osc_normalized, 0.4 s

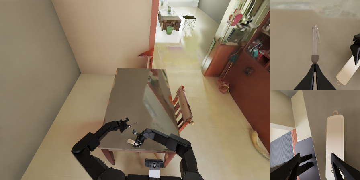R 368 113 46, -34 60 -72, 81 -20 -55, 57. L 502 195 125, 36 -61 -70, -87 -49 -2, 3. Camera -79 79 1222, 70 5 -71, 6 -100 -1

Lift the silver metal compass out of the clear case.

[-0.009, -0.028, 0.087, 0.000, 0.000, 0.000, -0.16, -0.023, 0.001, -0.055, 0.003, 0.015, 0.013, 1.00]
